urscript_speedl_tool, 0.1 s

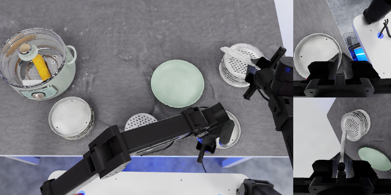R 306 673 384, -9 54 83, -41 74 -53, 9. L 212 868 168, 44 88 -19, -39 -1 -92, 12. Camera 884, -2 93 37, 100 2 0

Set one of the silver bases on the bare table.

speedl(in_tool([0.000, 0.000, 0.000, 0.00, 0.00, 0.00]), a=5) # right
rq_move(255) # right
speedl(in_tool([0.014, 0.010, -0.002, -0.06, 0.06, 0.01]), a=5) # left
rq_move(204) # left
